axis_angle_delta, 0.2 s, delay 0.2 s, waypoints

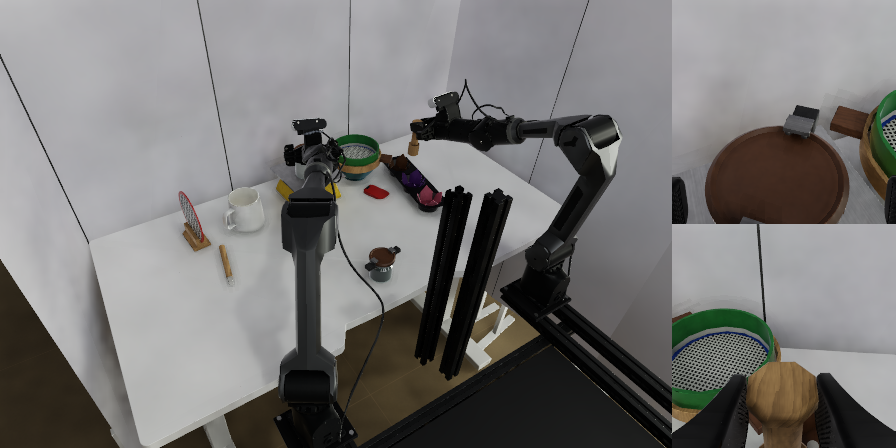R 451 -287 217, 94 10 -32, 10 -99 -1, 29. L 560 -10 171, 85 -32 -42, -36 -93 0, 87. Camera -393 497 848, 64 -40 -66, -53 -85 0

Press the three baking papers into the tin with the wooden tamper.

right position: -5.4 4.6 0.3; rotation: -0.01 0.25 0.97 5.5; gripper: 0.0
left rotation: 0.18 0.97 -0.13 0.5; gripper: 8.7
